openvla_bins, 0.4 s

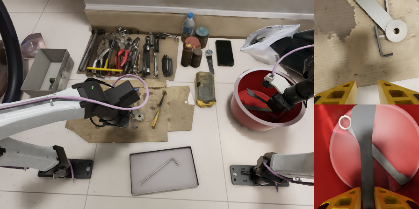R 429 -2 677, -16 30 94, 78 -55 31, 14. L -136 58 672, 6 27 96, 99 11 -9, 23. Camera 722, -2 -46 -89

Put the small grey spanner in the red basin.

128 141 152 128 128 128 0 146 140 136 128 119 113 62
